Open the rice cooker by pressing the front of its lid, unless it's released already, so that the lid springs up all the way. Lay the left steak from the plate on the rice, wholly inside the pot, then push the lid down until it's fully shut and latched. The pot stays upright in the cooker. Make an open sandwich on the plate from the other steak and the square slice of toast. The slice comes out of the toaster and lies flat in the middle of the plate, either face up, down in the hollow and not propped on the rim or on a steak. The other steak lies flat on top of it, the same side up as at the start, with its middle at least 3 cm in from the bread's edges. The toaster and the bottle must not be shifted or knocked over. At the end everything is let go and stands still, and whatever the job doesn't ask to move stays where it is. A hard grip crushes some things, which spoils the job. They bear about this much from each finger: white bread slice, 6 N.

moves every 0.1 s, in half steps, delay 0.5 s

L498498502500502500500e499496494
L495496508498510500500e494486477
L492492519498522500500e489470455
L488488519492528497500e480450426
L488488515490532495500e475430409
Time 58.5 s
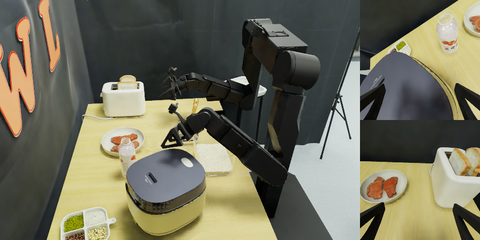C535 R472683577406534492491498600099e586697599 L484670459421560490520542588099e582687437

L495494514493538491500e478416401
L506504503493536487500e484402398
L516512486492532481500e490388398
L527518473495528475500e498376403
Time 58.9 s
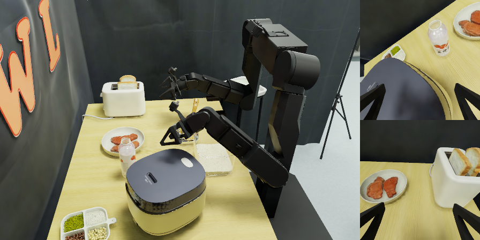C535 R472683577406534492491498600099e586697599 L484670464420560500530540587099e581683433

L533516455497520472500e507368410
L541516438497510470500e518366421
L542512424499502470500e529368435
L546508420503496470500e538376448
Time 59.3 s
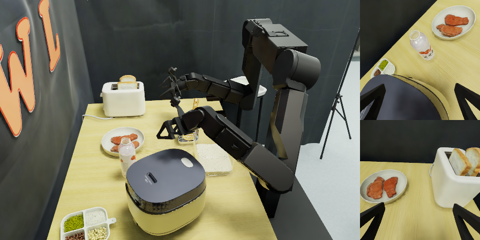C535 R472683577406534492491498600099e586697599 L484668469427565522555537575099e577667415

L541502416505490474500e542386460
L538498420504486476500e541402472
L533496429504486480500e538420482
L524494444503488488500e531440487
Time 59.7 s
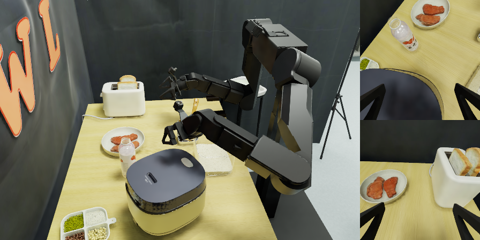C535 R472683577406534492491498600099e586697599 L492670464445576535572522566099e579643399

L514496459501490492500e521462494
L506498477498494496500e510482497
L501500488
L501500490
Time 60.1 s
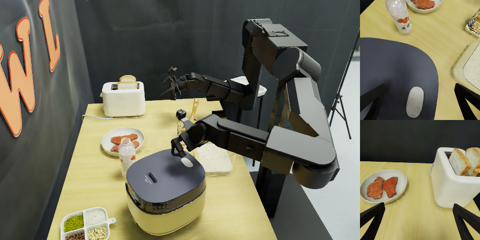C535 R472683577406534492491498600099e586697599 L501670452458582538571504571099e586624391

L501500490
L501500490
L501500492
L501500492
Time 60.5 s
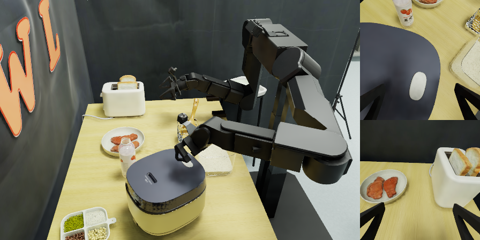C535 R472683577406534492491498600099e586697599 L503669447460583538568499574099e589617390

hold
hold
hold
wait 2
R497496494500498500500e494500501
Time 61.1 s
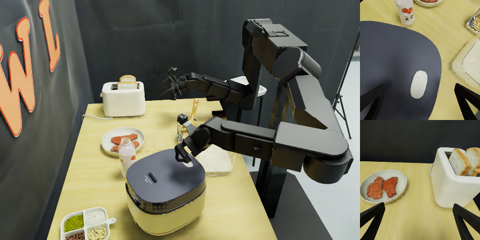C535 R472683577406534492491498600099e586697599 L503669446460584537567500574099e589616390

R485484474496492504500e475498507
R469468447491484505500e450494519
R454446423491476509500e416486532
R445434406491470509500e393476539
R449436392493464505500e379466544
R454438385496460504500e368450547
R461444389500460500500e362434552
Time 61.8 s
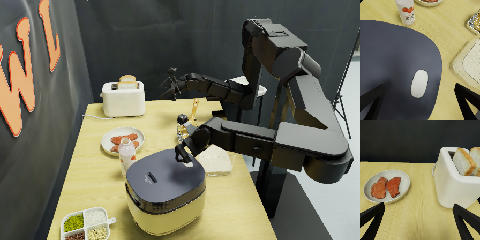C535 R471682574406533488487501599099e584696600 L503669446460584537567500574099e589616390

R468458400509462495500e362416554
R474474417515466490500e368400555
R474490441522472484500e378386554
R473508471526478481500e392376553
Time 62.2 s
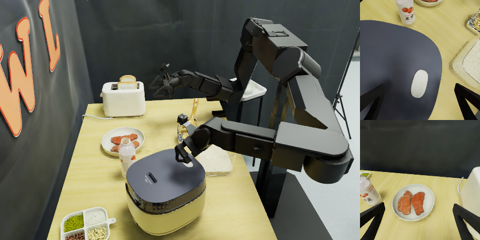C535 R462669553410526464465509593099e564691607 L503669446460584537567500574099e589616390

R469520505530488479500e410368553
R464530540535498477500e428364553
R461532566533506475500e445366549
R457528590533514477500e461372544
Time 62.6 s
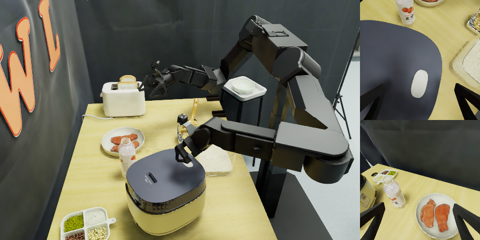C535 R457660533425533443443511581099e538675616 L503669446460584537567500574099e589616390

R457522606530518479500e478382542
R462516611526522481500e488396537
R467510609522524484500e497412532
R474506598516520486500e503428526
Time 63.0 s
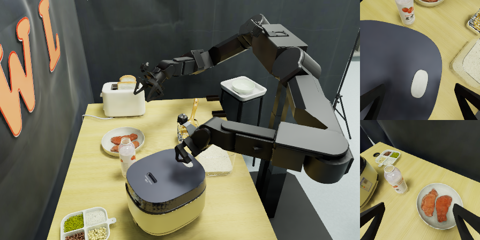C535 R453664532438555444437508577099e521650626 L503669446460584537567500574099e589616390

R480502578511516489500e506448521
R484500555509512495500e505468513
R493500527504506498500e503486506
R499500512
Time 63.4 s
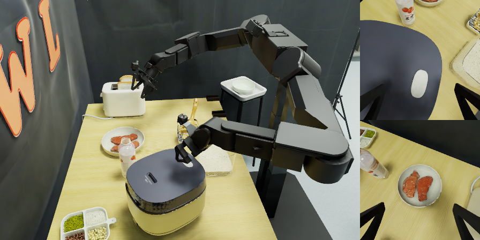C535 R447668550443573462447503585099e515629633 L503669446460584537567500574099e589616390

R499500512
R499500510
R499500510
R499500510
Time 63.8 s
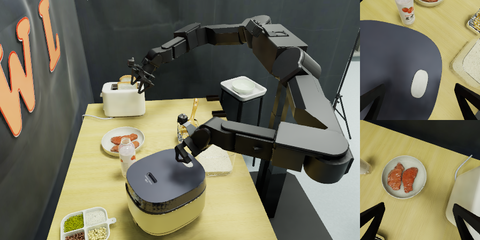C535 R444669561445578471454501589099e516620636 L503669446460584537567500574099e589616390

R499498508
R498498504
hold
hold
hold
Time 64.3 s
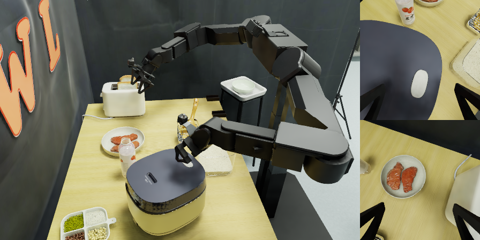C535 R444669562445579472455500589099e516620636 L503669446460584537567500574099e589616390

hold
R499512490498506496500 L500504502500500500489
R500522480499510494500 L500508502500500500489
R503552448495516487500 L500516502500500500475
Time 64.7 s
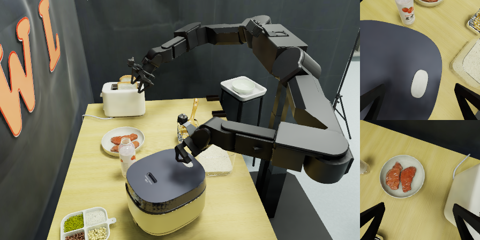C535 R444669563445579472455500589099e516619636 L503669446460584537567500574099e589616390

R511576415494520481500 L500522502500500500482
R517600397493524475500 L502526504502502498471
R514602401491526475500 L503530506500502498482
R509598408492530477500 L503534506500500496471
R505596412492532477500 L505532513502502496482
R507596408490530477500 L503532514502502498471
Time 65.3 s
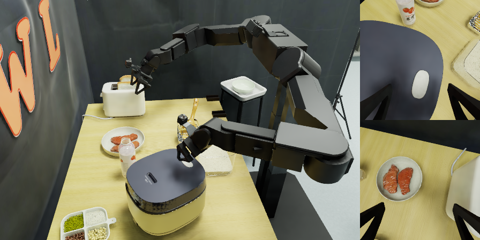C535 R442672561445581479468503595099e513622631 L503670445458583537567501574073e589616390

R509596412490530477500 L503532512502502498483
R507590434494522483500 L505538513502502498479
R503582452497512490500 L503546512502502498489
R503562474499506494500 L507546515
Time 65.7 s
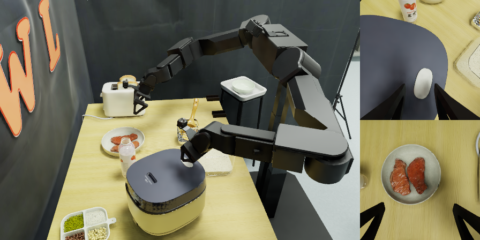C535 R444690544454588485489511599099e505634612 L503673444458584536566501575035e589617390

R504546482501504494500 L505542515
R508524485 L505532515
R510512483 L505530515503500494500
R510508483 L507506515505500494500
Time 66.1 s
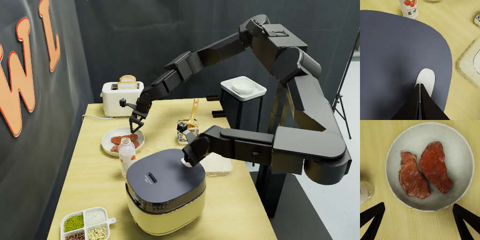C535 R444706530462592488506516599099e504644593 L503677444458583535566502575001e589618390

R510508485 L507480515505500494500
R510508485 L512470535506502501500
R510506485 L516462558509506509500
R507504491 L533474586513510511500
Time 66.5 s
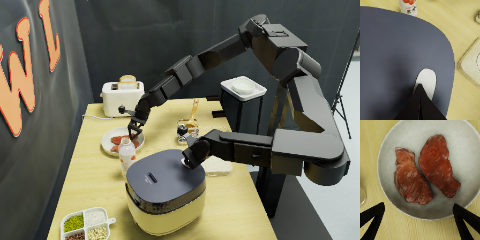C535 R443712529463592490510515598099e504647588 L502680444457583536567503574000e588619390

L540484597517508514500
L550496600515510512500
L553500594513512509500
L539498574511510507500
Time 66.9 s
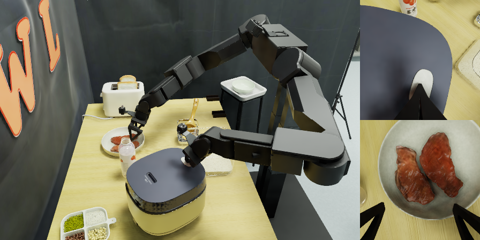C535 R443713528464593489509515598099e504647588 L503677446457583536565501576000e588619390

L528502555510508503500
L514502536506506503500
L511504525504504498500
L508504519
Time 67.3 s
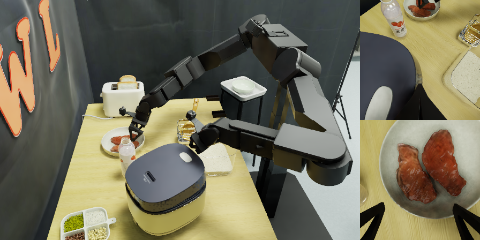C535 R444713527464593489509516598099e505648587 L508673461449574544567502575000e590620390

L508504519
L508504519
L508504519
L507504513
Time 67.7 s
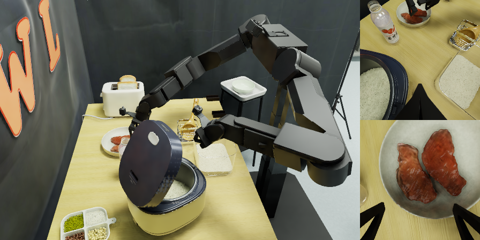C535 R444713527464593489509516598099e505648587 L511672467448571547568501573000e590621390

L503502506
hold
hold
hold
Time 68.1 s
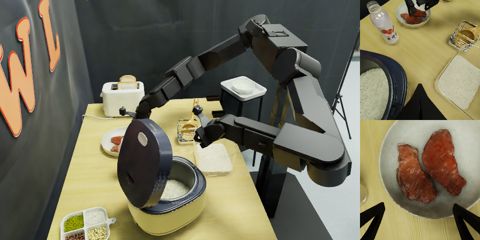C535 R444713527464593489509516598099e505648587 L511672468448571548569501573000e589621390

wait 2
R494512497498494504491
R491524493497488508491
R488544499499486508485
R486554501499484508491
R491548505502490504495
R499540506
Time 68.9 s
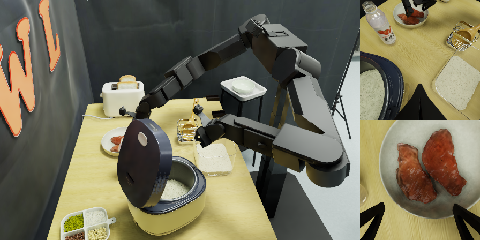C535 R444713526464592487508516598097e505648587 L512672469449570549569500572000e589622390

R500530500
R500526498
R502520498
R502516502
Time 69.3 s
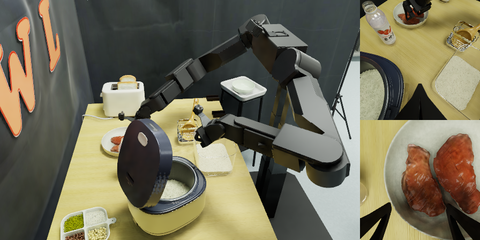C535 R441720524460589480496520598080e506651587 L512672469449570549569500572000e589622390

R500508500
R500504498
R500502496
R500502496
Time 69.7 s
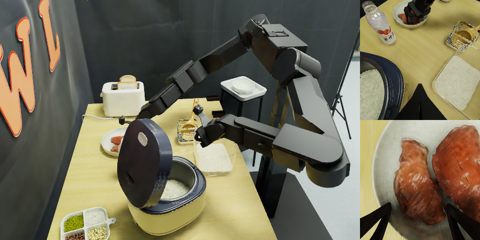C535 R441725524460589480495520598080e507652585 L512672469449570549569500572000e589622390

hold
hold
hold
R500502504504500500511
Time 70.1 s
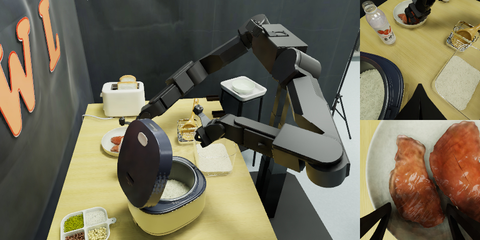C535 R441727525460589480496520598080e507653585 L512672469449570549569500572000e589622390

R501502508510500501510
R501502510512500499517
R501504510510500499512
R501504508506500499507
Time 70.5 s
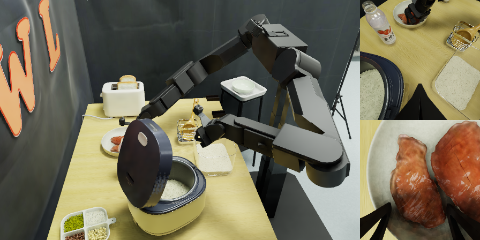C535 R441727525460589480495519598080e507653584 L512672469449570549569500572000e589622390

R504504504
R504494504496500498500
R502482504490500499500
R501482506492502499500
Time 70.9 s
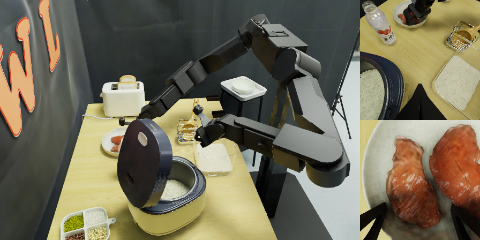C535 R440726526459590485495514599095e507652583 L512672469449570549569500572000e589622390

R499488512
R497496512
R497498512
R497498514
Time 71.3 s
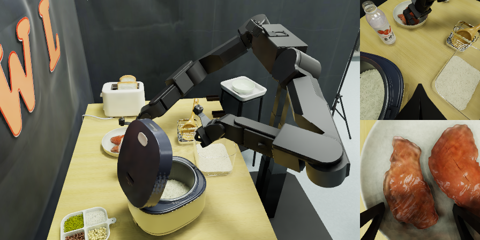C535 R441726526459590486494513599099e507652583 L512672469449570549569500572000e589622390

R497498512
R499500508
hold
hold
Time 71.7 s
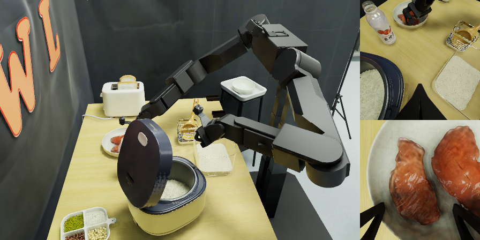C535 R441725525459590484494515599099e507652584 L512672469449570549569500572000e589622390

hold
hold
R490502495504500500494
R483504486508500501494
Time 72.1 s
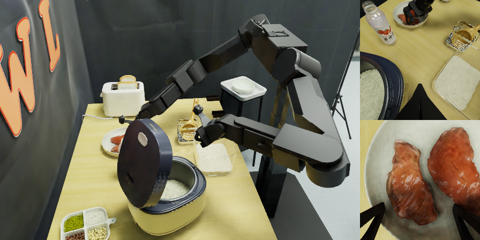C535 R441724526459590484495516599099e507652585 L512672469449570549569500572000e589622390

R474506479510500501488
R473504465512498501490
R473500471512498503488
R474500477512498503493
R483508490512500503500
R491514493514500501500
R494510495510498501494
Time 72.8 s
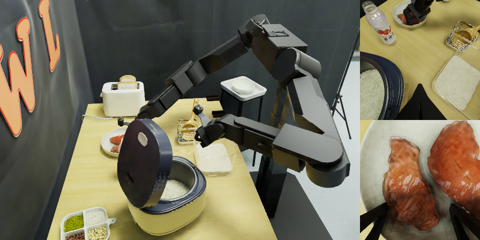C535 R439727525461591487496513599087e506651580 L512672469449570549569500572000e589622390

R496502496506500503494
R500502496504500502488
R503502490502498500488
R503502490502498500488
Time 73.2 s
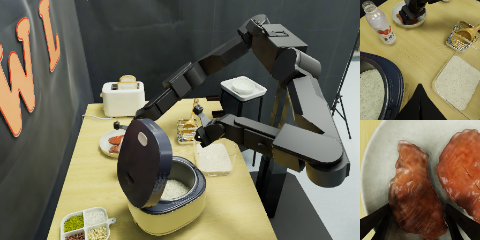C535 R435728522460591492495507600077e505648570 L512672469449570549569500572000e589622390

R503500490502498500494
R503500492502498500494
R501500490502498502494
R501500490502498502504
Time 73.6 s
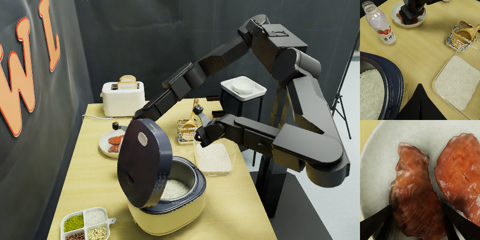C535 R434728522459591494496504600068e505647567 L512672469449570549569500572000e589622390

R503500492
R503500492
R503500492
R503500492
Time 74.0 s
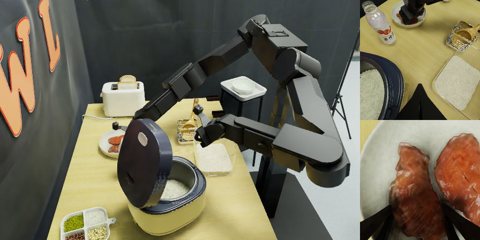C535 R434728522459591495496504600068e505647566 L512672469449570549569500572000e589622390

R503500494
hold
hold
hold
R500492500500500498490 L493490513500500500514
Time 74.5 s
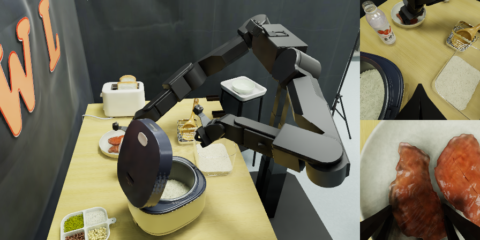C535 R434728522459591495496503600068e505647566 L512672469449570549569500572000e589622390

R500482502 L483478524500500500506
R498454502498498500490 L459446562504502504509
R492426501 L437420586503502506500
R494404517488488503490 L425414599502514516513
R490380523479480504490 L428428591498522522510
R501358530466468502490 L424456558485524527510
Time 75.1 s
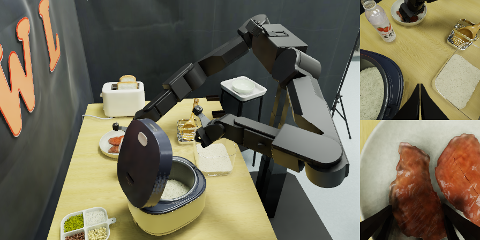C535 R435728521459591496496503600067e505647567 L512673470450572548569499573004e587624391

R513350529456460499490 L421474546483528530506
R521344534454458499490 L420486538481532532508
R518346538454458499490 L418492532478534534505
R516354536456462499490 L415496527476536536507
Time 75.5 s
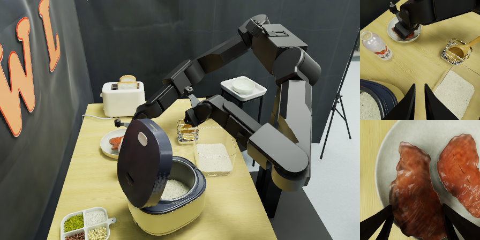C535 R439719521464593490490507599067e504645577 L502661486450570551573503568015e571635397

R510364539462468500490 L417498526476538540505
R500400534474480501484 L417504524474538540508
R493426527484490502492 L419506522474540540506
R492456517490496501492 L419504524476542540507
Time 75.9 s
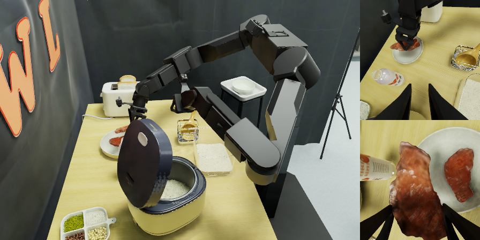C535 R445696525477586454464536586067e504639604 L489656497448565555584529546025e555637405

R486472517496502504492 L419504522474540540505
R484478518498504504490 L421504522474540540507
R486478517 L425502526474542538505
R486480519 L431504523474538536507
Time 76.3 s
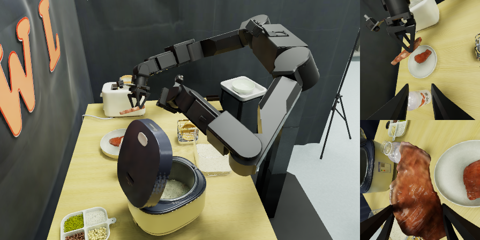C535 R450676529492573432448555565066e508635617 L476657504447559561579560511033e544634411

R486480519 L434504519476536534505
R486482515 L453506511484524522500
R491486505 L464504500489512513500
R498494500 L480500496493504507500
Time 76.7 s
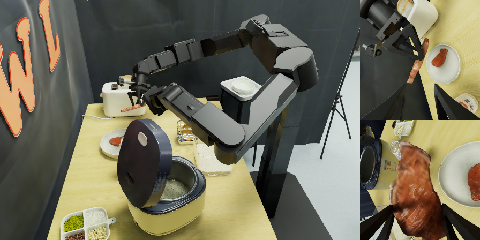C535 R451674528494572430447557563066e508634618 L462658510451555568554580474040e533629418

L487496493
L492492497
L494492497
L494492497
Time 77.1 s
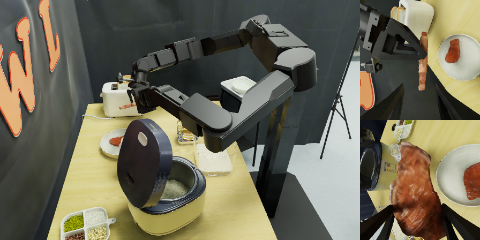C535 R449672531492571430447556563066e508633619 L452659515456554572528584454045e526623425

L494490499
L494492499
L496496500
hold
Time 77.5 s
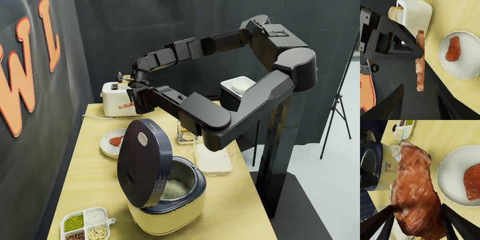C535 R449672531492571430447556563066e508633619 L451660515456555571526584452045e525622426

hold
hold
L493506505
L489512511
L481524526
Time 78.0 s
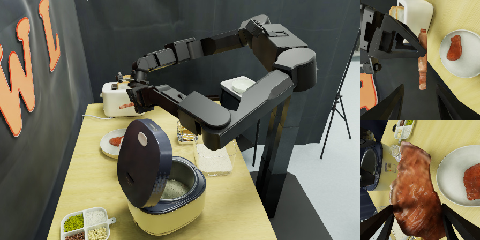C535 R449672531492571430447556563066e508633619 L451659515455554571526584452045e524621426

L474536536
L474542536500500498495
L477546532500500496495
L484542516500500496495
L489532509
L498520502498498498495
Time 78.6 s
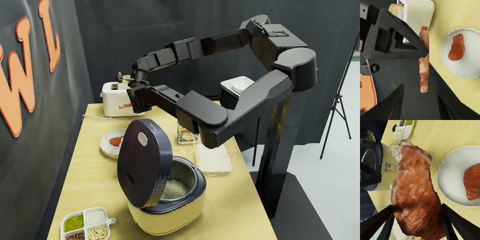C535 R449672531492571430447556563065e508633619 L447660518454554571525584452045e522622430

L502514500498500498495
L504512500500500498492
L502510500500500500492
L504510500500500500492
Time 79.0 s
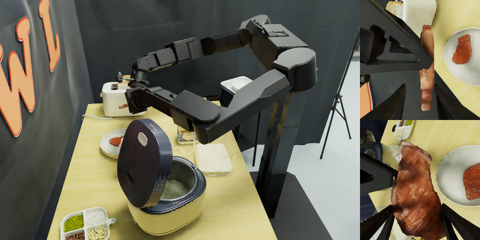C535 R449672531492571430447556563065e508633619 L443665524455554571525584452040e518624437

L504510500500500498492
L506508503500502498492
L502504500500500500492
L502502500500500500492
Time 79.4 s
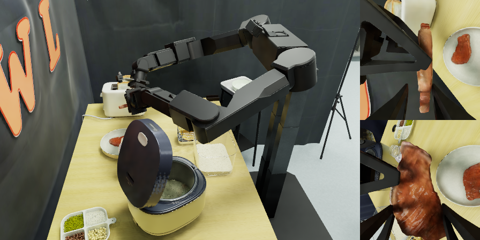C535 R449672531492571430447556563065e508633619 L442666524455554571525584452031e518624437

L502500502500500500492
L500498500500500500494
L500496500500500500495
hold
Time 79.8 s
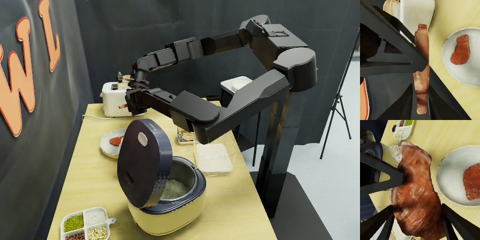C535 R449672531492571430447556563065e508633619 L442667524455554571526584452019e518625437

hold
hold
hold
hold
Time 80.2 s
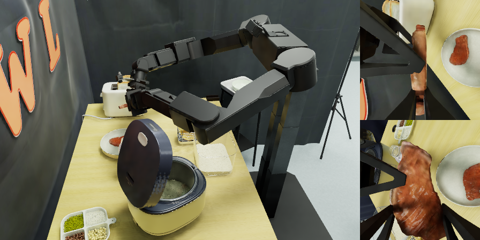C535 R448672531492571430447556563065e508633619 L443668524455555571526584452008e518625437

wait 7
R500500500500500500521
R500500500500500500521
R500500500500500500516
L498502498
L496502496
L496502498
